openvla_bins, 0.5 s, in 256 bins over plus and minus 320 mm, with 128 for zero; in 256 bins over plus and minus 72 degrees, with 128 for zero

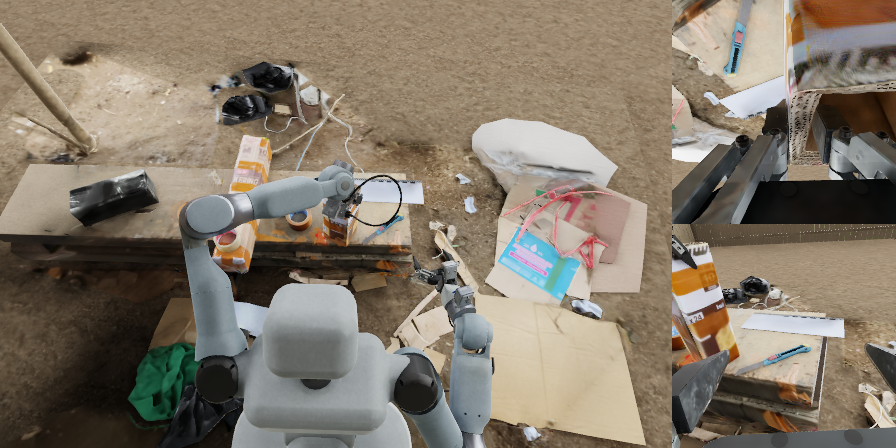R 297 92 1250, -25 -67 70, 97 -20 15, 101. L 61 -81 1322, 21 9 97, -89 -39 23, 17. Camera 1346, 0 -52 -86

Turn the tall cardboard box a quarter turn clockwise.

128 128 128 128 128 128 255 127 125 121 128 134 138 0
